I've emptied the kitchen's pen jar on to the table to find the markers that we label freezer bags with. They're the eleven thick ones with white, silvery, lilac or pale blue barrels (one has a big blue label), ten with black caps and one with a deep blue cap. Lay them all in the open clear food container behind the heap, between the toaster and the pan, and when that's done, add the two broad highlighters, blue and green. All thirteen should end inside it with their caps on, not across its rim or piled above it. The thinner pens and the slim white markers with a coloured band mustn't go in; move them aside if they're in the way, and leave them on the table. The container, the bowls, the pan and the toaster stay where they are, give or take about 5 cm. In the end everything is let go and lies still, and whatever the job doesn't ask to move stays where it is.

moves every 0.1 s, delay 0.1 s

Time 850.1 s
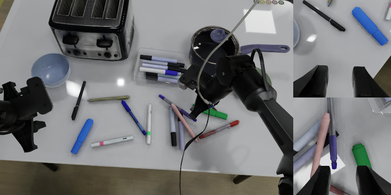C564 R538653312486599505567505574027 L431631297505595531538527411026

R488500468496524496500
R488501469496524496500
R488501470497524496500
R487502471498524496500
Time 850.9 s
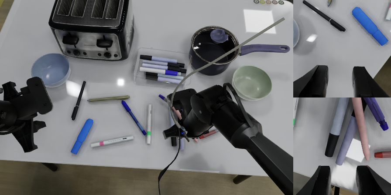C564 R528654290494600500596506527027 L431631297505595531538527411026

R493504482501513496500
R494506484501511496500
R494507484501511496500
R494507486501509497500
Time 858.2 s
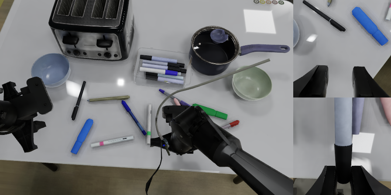C564 R522657282500600501600500500013 L431631297504595531538527411026

R499474497
R499489497
R499493498
R498493499
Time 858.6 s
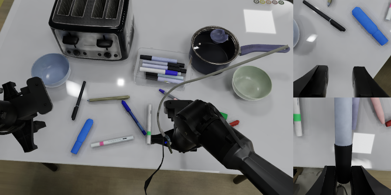C564 R522650282499600501600501500013 L431631297504595531538527411026

R498493499
R498493499
R499495500
R500498500
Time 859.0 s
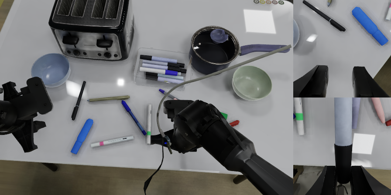C564 R522649282499600502600501500013 L431631297504595531538527411026

hold
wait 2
R501499516502494499490
R502498531504488499490
R503499536504486498490
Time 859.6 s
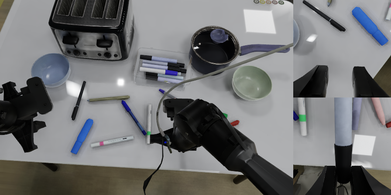C564 R521647284498600504600502503013 L431631297504595531538527411026

R507501541504483496490
R507501543505480496490
R506501532504484497490
R506501532505483496490
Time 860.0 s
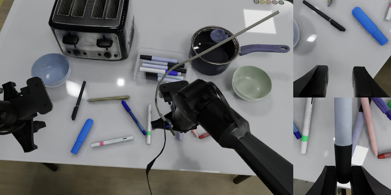C564 R522647296499600509598500521013 L431631297504595531538527411026

R506499535506481496490
R507498541507478495490
R507497543507477494490
R507497543507477494490
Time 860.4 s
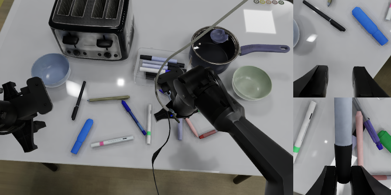C564 R524647307500599513591494541013 L431631297504595531538527411026

R507496541508476494490
R507495541508476493490
R507494541508476493490
R507493543508477493490
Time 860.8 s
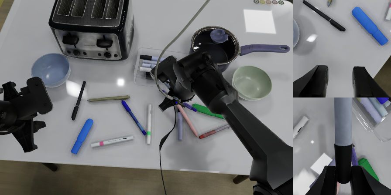C564 R525647319502598519576486563013 L431631297504595531538527411026

R508492542508477493490
R508490543509477492490
R508489543509477492490
R509488545511478492490
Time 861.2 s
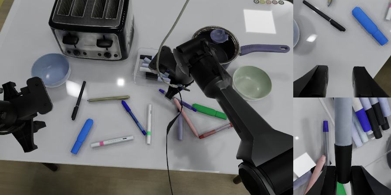C564 R526646332503597525556478580013 L431631297504595531538527411026

R509486546512479492490
R509490548512480491490
R508494547512481492490
R508494537510485494490
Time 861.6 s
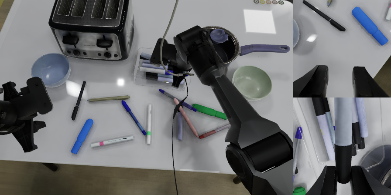C564 R527647346504594533533468589013 L431631297504595531538527411026

R507499527508490496490
R505499522507494498490
R504498520507496499490
R504496518507497500490
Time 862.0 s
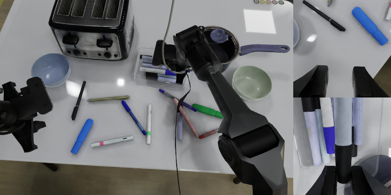C564 R529653351505594533521467592013 L431631297504595531538527411026

R504493517507498500490
R504490516508498500490
R504489516508498501490
R503488516508499501490
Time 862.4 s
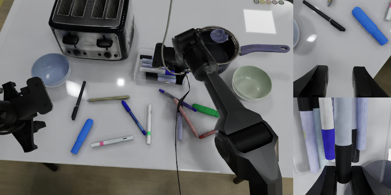C564 R529658353506594532519467593013 L431631297504595531538527411026

R504490515507499501490
R504489514507499500490
R504485513507499501514
R503482513508499501513
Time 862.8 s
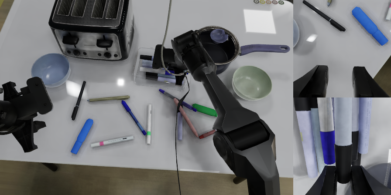C564 R529661354506595532518468593014 L431631297504595531538527411026

R503480513508499501510
R503480512508499501500
R503480512508499501500
R503480511507499501500
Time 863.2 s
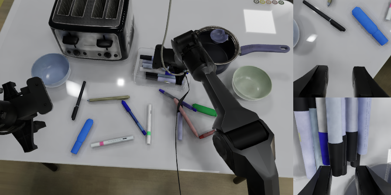C564 R529661355506594533518467593025 L431631297504595531538527411026

R503482509506499501500
R502484506505500501500
R501489504503500501500
R500494502
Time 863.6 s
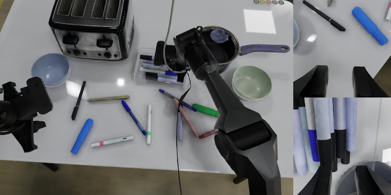C564 R530657357506593537517463591025 L431631297504595531538527411026

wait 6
R500502499
R500502499
R500502499
R500502499
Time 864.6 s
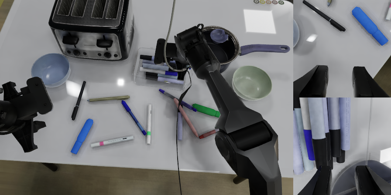C564 R530656358505592539517461590025 L431631297504595531538527411026

R500502499
R500502499
R500502499
R500502499
R500502499
R500502499
R500502499
R500502499
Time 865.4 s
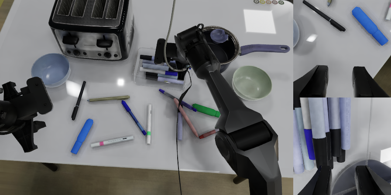C564 R530656358505592538517461591025 L431631297504595531538527411026

hold
hold
hold
hold
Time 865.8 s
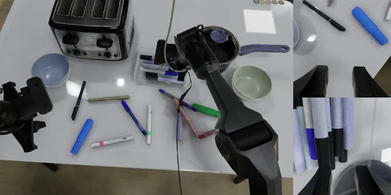C564 R530656357505593537517462591025 L431631297504595531538527411026

R499499501
R499482491501504503500
R499466481501507505500
R498466471499514507500
R496474464497518509500
R496489461493521509500
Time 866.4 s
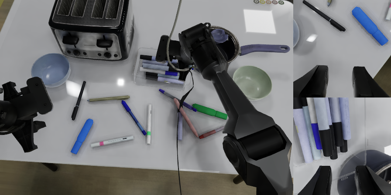C564 R531648352505592538528462588025 L431631297504595531538527411026

R495499461491522509500
R495503463491522508500
R496503464491522508500
R496503465492523507500
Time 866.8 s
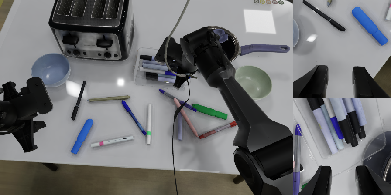C564 R531646340504595531552472580025 L431631297504595531538527411026

R496504465492523507500
R496506465492523507500
R496507466491523506500
R496509466491523506500
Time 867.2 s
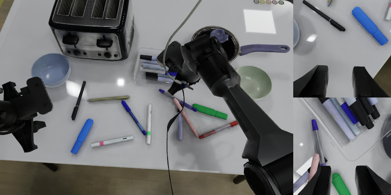C564 R530645330503597524574482565025 L431631297504595531538527411026

R497510466490523505500
R497512465490523504500
R497513465490524504500
R497515464489524503500
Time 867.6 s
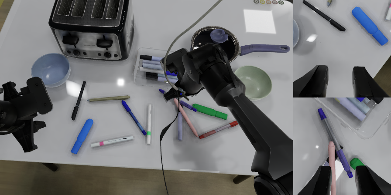C564 R530647321502598518589491544025 L431631297504595531538527411026

R497516463489524503500
R497518462489523503500
R497519461489523502500
R496516473492515501500
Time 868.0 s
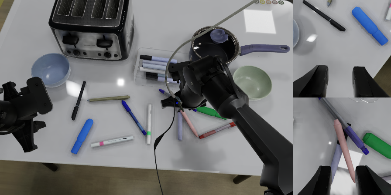C564 R529649310501599510598497518025 L431631297504595531538527411026

R496517476493513500500
R497518478493511500500
R497520477493511500500
R497519479493510500500
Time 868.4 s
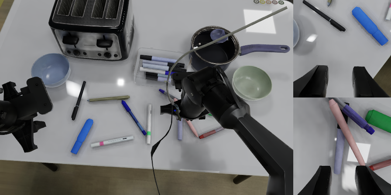C564 R529652303500600506600499502025 L431631297504595531538527411026

R497515483494507500500
R497515487494504499500
R497517489495502499500
R497518490495502498500
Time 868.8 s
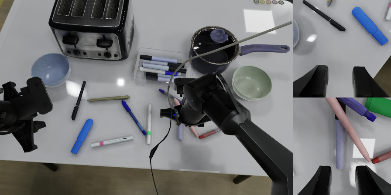C564 R529654300499600505600501493025 L431631297504595531538527411026

R497519490494502498500
R498519490494502498500
R498520490494502498500
R498518490494501498500
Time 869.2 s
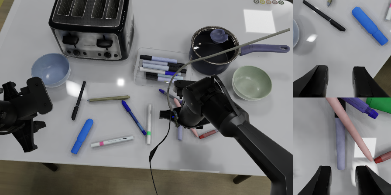C564 R528656299499600505600501491025 L431631297504595531538527411026

R498516491494500498500
R499514492494499498500
R499514492494499498500
R499514492494499498500
R499514492494499498500
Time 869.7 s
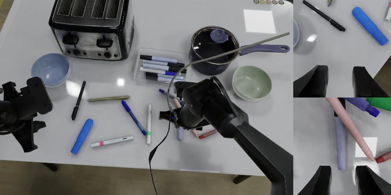C564 R528657299499600504599502490025 L431631297504595531538527411026

R499512493495499498500
R500508494496499498500
R500504496
R501501497
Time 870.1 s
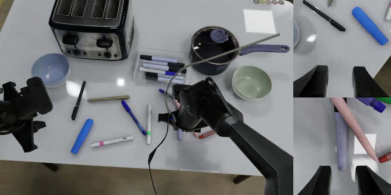C564 R528660297500600501600500490025 L431631297504595531538527411026

hold
hold
hold
hold
hold
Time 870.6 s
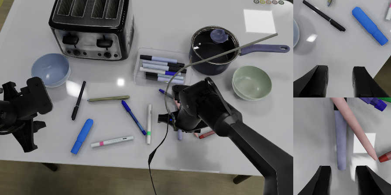C564 R528660297500600500600500490025 L431631297504595531538527411026

hold
hold
R499514500
R498529500
R498529500
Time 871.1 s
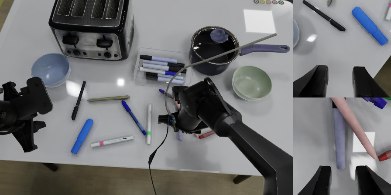C564 R528662296501600499600499491025 L431631297504595531538527411026

R497528503
R497525504
R498520503
R499514503
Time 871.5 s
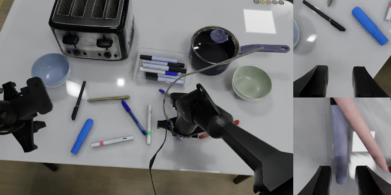C564 R528671296501600498600499491025 L431631297504595531538527411026

R499508503
R499505503
R499504502501501501475
R499503502501501501475
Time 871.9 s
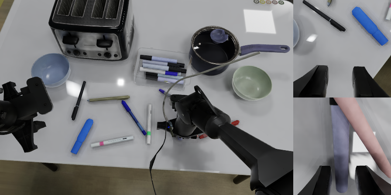C564 R528673296501600498600499491020 L431631297504595531538527411026

R499503502501501501486
R499503502501501501486
R499503502501501501486
R499494499
R499486497
R499483486
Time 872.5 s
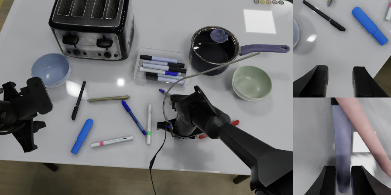C564 R528673296501600498600499491015 L431631297504595531538527411026

R499481476
R499482467
R499485462
R500472471
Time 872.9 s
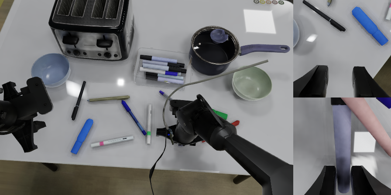C564 R527669288500600500600500491015 L431631297504595531538527411026

R500459481
R501447490501500500490
R502440495501500501490
R502457498
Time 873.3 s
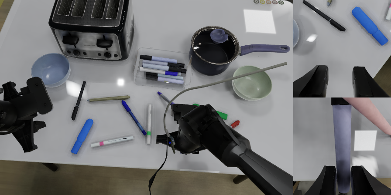C564 R526657283499600501600501491015 L431631297504595531538527411026

R502476498
R502491498
R501494499
R501494500
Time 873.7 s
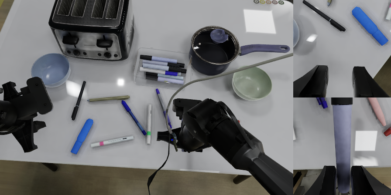C564 R526650282498600501600502491015 L431631297504595531538527411026

R501495500
R501496500
R500497500
R500498500
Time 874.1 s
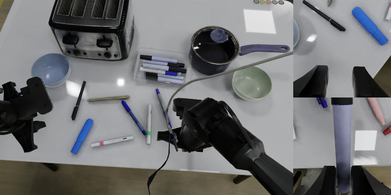C564 R526649282498600501600502491015 L431631297504595531538527411026

hold
hold
hold
R500499516502494499490
R499498531504487499490
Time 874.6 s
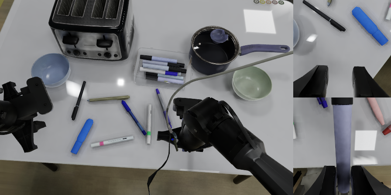C564 R526648282498600501600502491015 L431631297504595531538527411026

R500500530503487499490
R503502533504484498490
R504502536505481497490
R503501539506478497490
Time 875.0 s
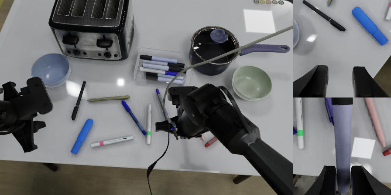C564 R525647292497600505600503507015 L431631297504595531538527411026

R503500540506477496490
R503499538506477496490
R503499537507477496490
R504498536507477496490
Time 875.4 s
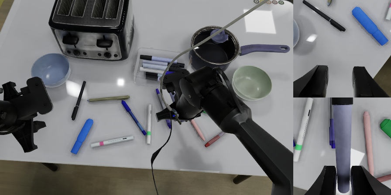C564 R525646304497599510595500532015 L431631297504595531538527411026

R504498536507477496490
R504496536507477495490
R504496535508477495490
R504495535508477495490
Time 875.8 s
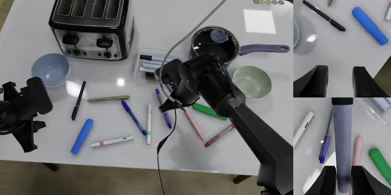C564 R525646314497599514583494556015 L431631297504595531538527411026

R504494536508477495490
R503493537509477495490
R504492537509478494490
R504491537510478494490
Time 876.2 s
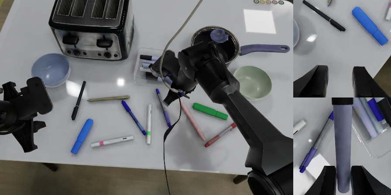C564 R525646325497598519565487575015 L431631297504595531538527411026

R504490537511479494490
R504489539512479494490
R504488541513479495490
R503493544513479494490
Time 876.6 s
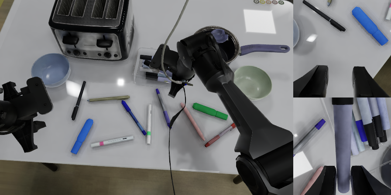C564 R525647335498597525544479587015 L431631297504595531538527411026

R503497544512481494490
R502497535511486496490
R502500526508491498490
R502501520507495499490
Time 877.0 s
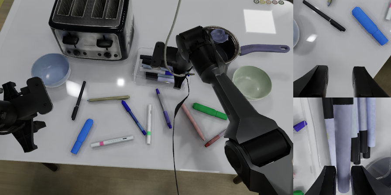C564 R526651345498596528524473593015 L431631297504595531538527411026

R502500518507497500490
R502498517507498500490
R502495516507499501490
R502492515507499501490
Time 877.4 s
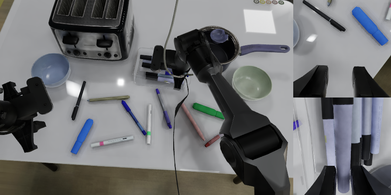C564 R526657347498596527520474595015 L431631297504595531538527411026

R502491515508499501490
R502490515508499501490
R502490515507499501490
R503491513507499501490
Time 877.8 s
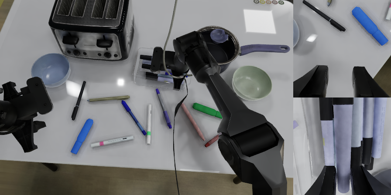C564 R525659348498596527518474595015 L431631297504595531538527411026

R503487512507500501514
R503484511507500501511
R503484511507500501508
R502484511507500501500
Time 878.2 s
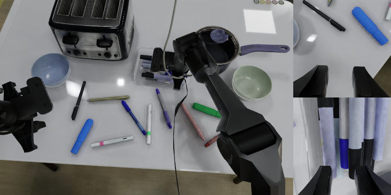C564 R526661349499596527518474595024 L431631297504595531538527411026

R502484511507500501500
R502485509506500501500
R502487506505500501500
R501489504503500501500
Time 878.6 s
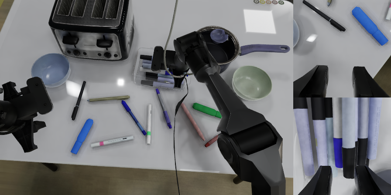C564 R526659351498595530518471594024 L431631297504595531538527411026

R500493502
hold
hold
hold
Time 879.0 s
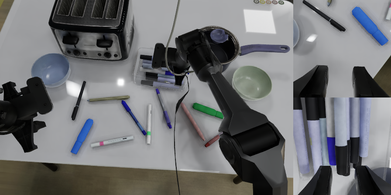C564 R526657352498595532518469593024 L431631297504595531538527411026

hold
R505483490499501501513
R510465481499502501513
R519468471496504501507
R525481465492506501500
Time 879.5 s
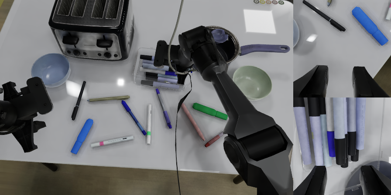C564 R528650349498594534519467593037 L431631297504595531538527411026

R527497463489506501500
R527507462487507502500
R527511462487508502500
R526512462488508502500
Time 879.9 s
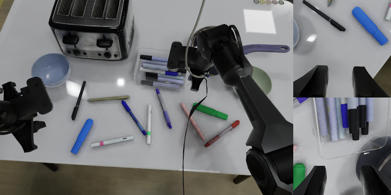C564 R538644339499596527525474593037 L431631297504595531538527411026

R526517463487508502500
R525521463487508501500
R524524464486508501500
R515520474489506501500
